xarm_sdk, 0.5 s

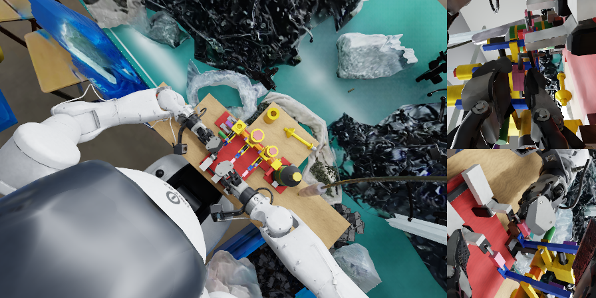R 226 -34 185, -5 89 -45, 31 44 84, 99. L 285 35 131, -3 -100 2, 17 -3 -99, 10. Camera 241 -31 985, 6 6 -100, 69 -73 0
right.set_servo_cartesian([226.2, -34.0, 185.1, 118.3, -17.2, 174.0])
right.set_gripper_position(699)
left.set_servo_cartesian([285.0, 34.5, 131.3, -88.8, 9.7, 178.5])
left.set_gripper_position(72)

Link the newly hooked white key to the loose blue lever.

right.set_servo_cartesian([226.1, -34.2, 185.1, 118.3, -17.3, 174.0])
right.set_gripper_position(708)
left.set_servo_cartesian([285.7, 35.2, 129.5, -88.9, 5.5, 178.5])
left.set_gripper_position(0)
